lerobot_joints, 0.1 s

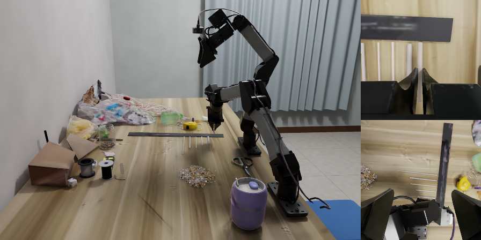R joints -10 77 126 -87 -6 -10, 249 -271 425, 78 -5 -62, 0 -100 7, 87. L joints -71 136 117 -30 15 18, 163 -336 76, -4 -68 -73, -100 7 -1, 6. Camera 424 1114 597, -6 -95 -31, -100 6 0
{"right_j1.pos": -10.4, "right_j2.pos": 77.4, "right_j3.pos": 125.7, "right_j4.pos": -86.6, "right_j5.pos": -5.6, "right_j6.pos": -9.8, "right_grip.pos": 100, "left_j1.pos": -70.6, "left_j2.pos": 136.2, "left_j3.pos": 116.7, "left_j4.pos": -29.8, "left_j5.pos": 15.5, "left_j6.pos": 18.0, "left_grip.pos": 7}

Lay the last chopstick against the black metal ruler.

{"right_j1.pos": -10.4, "right_j2.pos": 77.4, "right_j3.pos": 125.7, "right_j4.pos": -86.6, "right_j5.pos": -5.6, "right_j6.pos": -9.8, "right_grip.pos": 100, "left_j1.pos": -70.6, "left_j2.pos": 136.9, "left_j3.pos": 116.6, "left_j4.pos": -30.2, "left_j5.pos": 16.5, "left_j6.pos": 18.3, "left_grip.pos": 0}
